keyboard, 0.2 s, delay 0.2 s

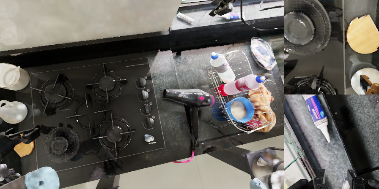R 353 497 455, -18 98 11, -21 7 -97, 47. L -391 588 -50, -4 94 33, -99 0 -12, 84. Camera 671, 9 98 15, 100 -10 0

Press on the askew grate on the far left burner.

R> a3 x1 L> d1 r1 w2 e1
